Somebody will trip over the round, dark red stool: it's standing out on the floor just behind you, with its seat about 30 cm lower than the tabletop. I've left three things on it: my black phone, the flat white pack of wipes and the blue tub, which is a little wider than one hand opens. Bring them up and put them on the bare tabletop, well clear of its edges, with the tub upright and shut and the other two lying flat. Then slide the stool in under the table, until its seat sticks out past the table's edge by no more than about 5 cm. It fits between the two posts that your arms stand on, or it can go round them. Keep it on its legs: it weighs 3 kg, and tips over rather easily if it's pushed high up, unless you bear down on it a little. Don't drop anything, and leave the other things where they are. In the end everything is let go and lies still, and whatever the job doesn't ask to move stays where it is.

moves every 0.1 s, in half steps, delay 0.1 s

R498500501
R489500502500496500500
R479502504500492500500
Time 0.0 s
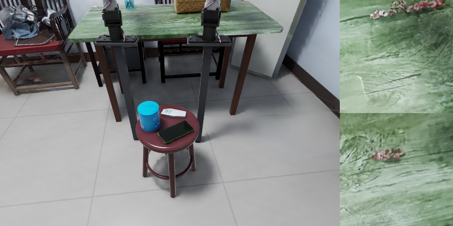C542 R561531564501589546600502492095 L425531574505588547600499492094

R465504507500486500500
R450506510500480500500
R437508508500476500500
R426508505500472500500
R415508503500468500500
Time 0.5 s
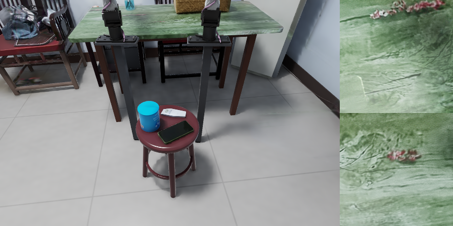C542 R551533566495589545600502507095 L425531574505588547600499492094

R406506499500466500500
R397506493502464499500
R389508483502460499500
R383510473500458500500
R381508463503456501500
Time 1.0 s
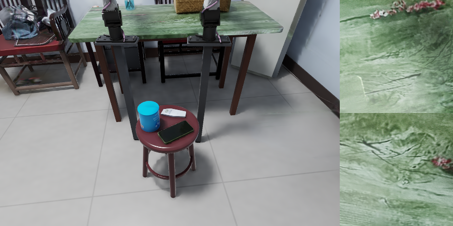C542 R531535565483590541594502534095 L425531574505588547600499492094

R376506451503454501500
R376508440503452501500
R378506427503450501500
R382510415501448502500
R387510400501446502500
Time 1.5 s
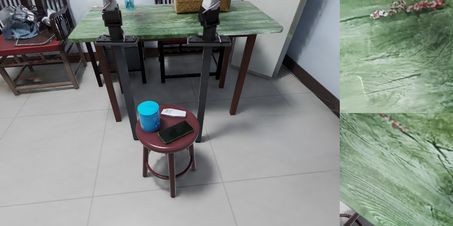C542 R504538553470590531574502567095 L425531574505588547600499492094

R394510389501446502500
R403510376503444501500
R416510366503444501500
R430510358501444502500
R444510354502444503500
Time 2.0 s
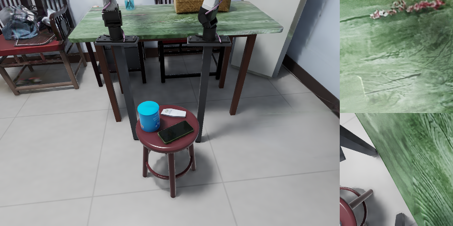C542 R480542524460591512533502594095 L425531574505588547600499492094

R459510352502446503500
R473510348502446503500
R487510348502446503500
R500510350501448502500
R515510355499448503500
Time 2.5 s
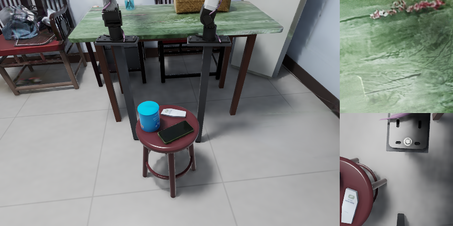C542 R473545494458591496493501600095 L425531574505588547600499492094

R525510361499450503500
R537510369499452503500
R546508376499454503500
R553506388499456503500
R558506399499460503500
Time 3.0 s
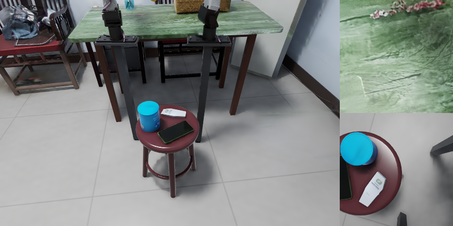C542 R481549462464591479452501587095 L425531574505588547600499492094

R561508409499462503500
R561506420499466503500
R560506430499468503500
R556504442499472503500
R551502453498476504500
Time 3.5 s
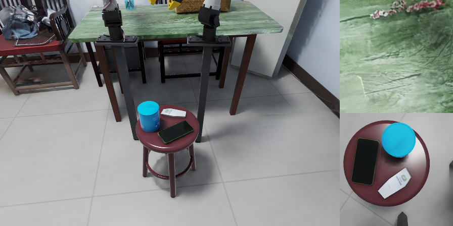C542 R494552444472591470429501570095 L425531574505588547600499492094

R545500463498482504500
R537498473498486504500
R528498481499490503500
R517498490
R510498496
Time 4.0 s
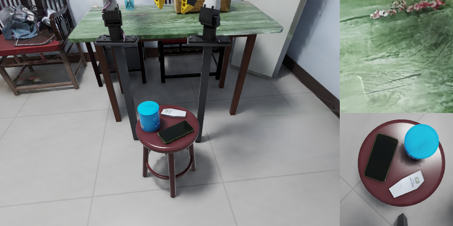C542 R501552438475591466421501561095 L425531574505588547600499492094

R505498501
R502498503
R502498503
R502498503
R502498503
R502498503
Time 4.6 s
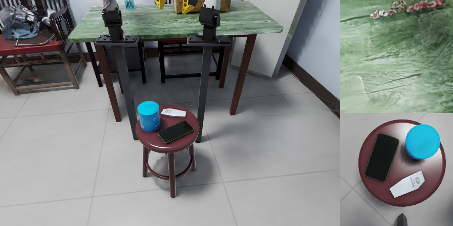C542 R501552438475591467421500561095 L425531574505588547600499492094

R503496501
hold
hold
hold
hold
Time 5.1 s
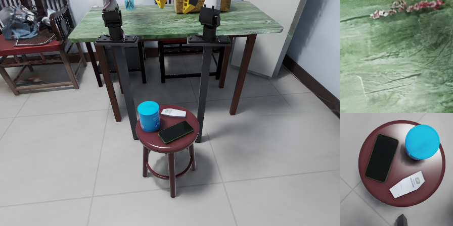C542 R501552438474591466421500562095 L425531574505588547600499492094

R497502499
R493506493
R486514485
R475526475498500501500
R466542464
R457554456498502501500
R450560449
R442566444493502504500
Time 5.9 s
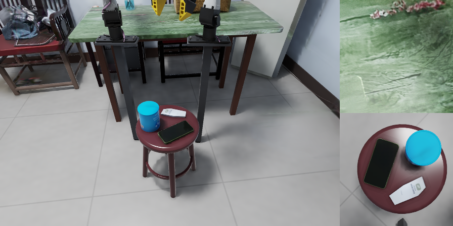C542 R497559432474591467421500562095 L425531574505588547600499492094

R437574443491504505500
R433582440490504506500
R432588438491504508500
R430594440489504509500
R432602446487504510500
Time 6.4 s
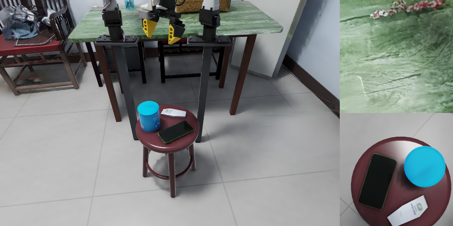C542 R488577423472590466423500563095 L425531574505588547600499492094

R433606452487504510500
R434610458486504511500
R440612464486504511500
R446614472484504512500
R452612480485504514500
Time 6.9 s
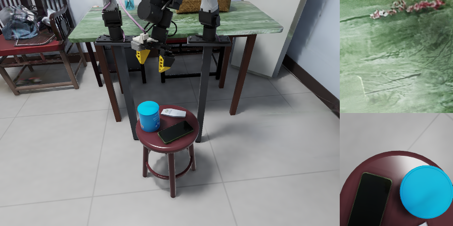C542 R480598419469588465425500566095 L425531574505588547600499492094

R458610486485504514500
R465604493483504515500
R471600502483504515500
R477594509483504515500
R483586515483504515500
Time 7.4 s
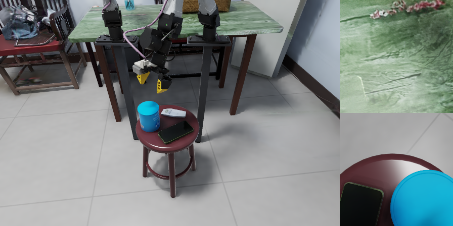C542 R477622421465586462427500568095 L425531574505588547600499492094

R490576518483504515500
R495568522485504514500
R497560525485504514500
R501552528485504514500
R504544530485504514500
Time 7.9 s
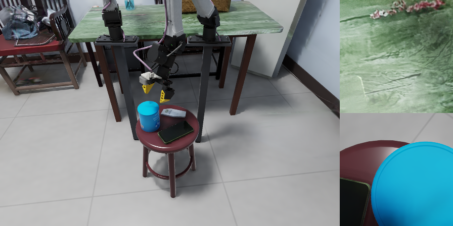C542 R480639428461583460429500570095 L425531574505588547600499492094

R509536530487502513500
R508526528487502513500
R507520526488502512500
R507514524488502512500
R506512522490502511500
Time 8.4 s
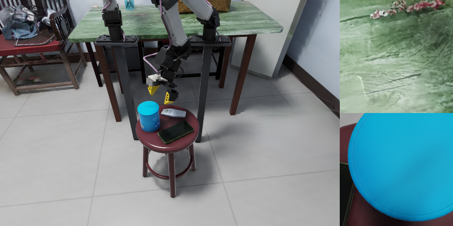C542 R484647436456579457431500572095 L425531574505588547600499492094

R508510521492502510500
R506506517493502507500
R504504514494500506500
R499502510496500505500
R497504507
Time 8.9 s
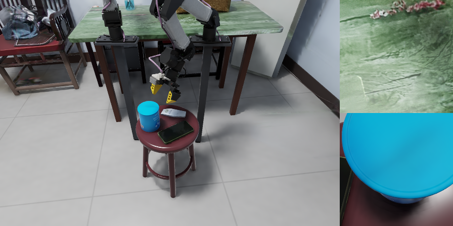C542 R485648438452575455432500573095 L425531574505588547600499492094

R500508507
R504510510
R505512511
R506512510
R505512509
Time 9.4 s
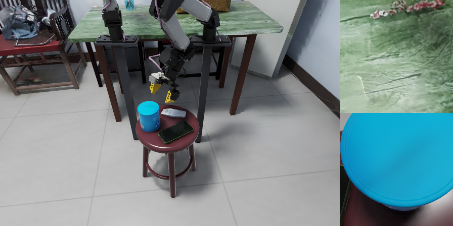C542 R485648438451574454432500573095 L425531574505588547600499492094

R505506504
hold
hold
hold
hold
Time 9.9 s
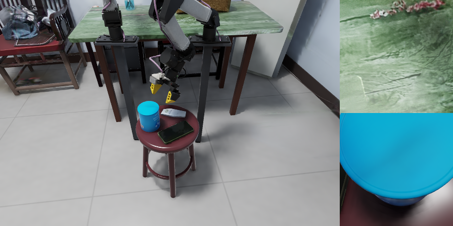C542 R485648439451575455432500573095 L425531574505588547600499492094

hold
R494512494
R485522488
R475538478
R465546470
R478536479
R484540486504500495500
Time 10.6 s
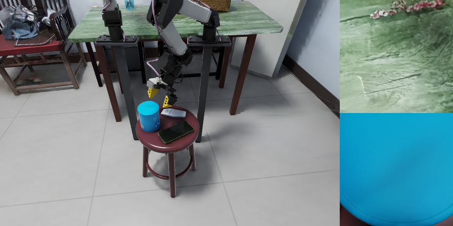C542 R481653435450573454432500573095 L425531574505588547600499492094

R488538488504500495500
R488544488506500494500
R490532492504500495500
R493526493504500495500
R495524496504500495500
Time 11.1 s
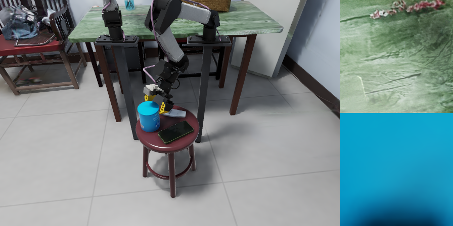C542 R477659432451574454432500573095 L425531574505588547600499492094

R494526494
R494526494
R494524494
R495524496
R497522495
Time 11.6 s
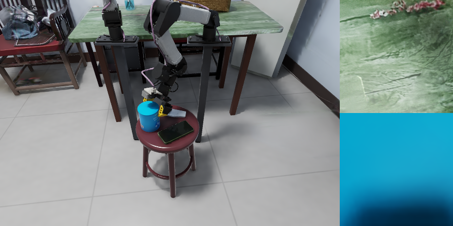C542 R476662431451574454432500573095 L425531574505588547600499492094

R499518498
R502514499
R503510501
R503510501
R503510501
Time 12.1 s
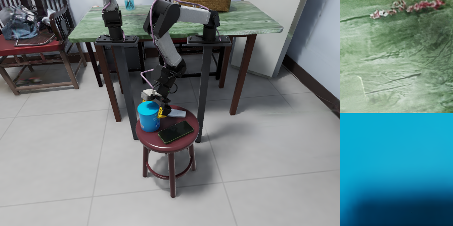C542 R475664430451574454432500573095 L425531574505588547600499492094

R503508501
R503508501
R503504501
hold
hold
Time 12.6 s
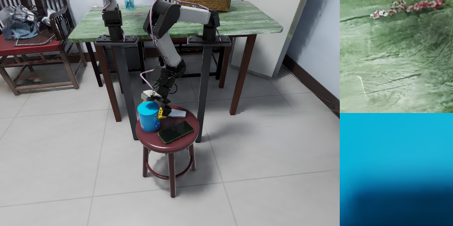C542 R475665430452576455432500573095 L425531574505588547600499492094

hold
R499500498498500501481
R499498498498500501481
R499498498498502501485
R499498498498500501485
